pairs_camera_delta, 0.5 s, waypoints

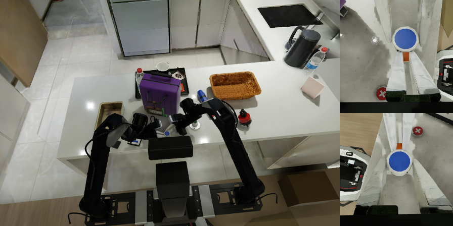R -10 115 1092, -76 54 36, -30 -79 53, 35. L -46 124 1085, 75 16 65, 30 79 -54, 8. Camera 1018, -2 -55 -83

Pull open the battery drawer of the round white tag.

R: position x=+1 y=-1 z=+1 rotation rx=+0.1 ry=-0.1 rz=+0.1 grip=-35 | L: position x=-32 y=+9 z=-5 rotation rx=+0.1 ry=+0.1 rz=+0.6 grip=-8
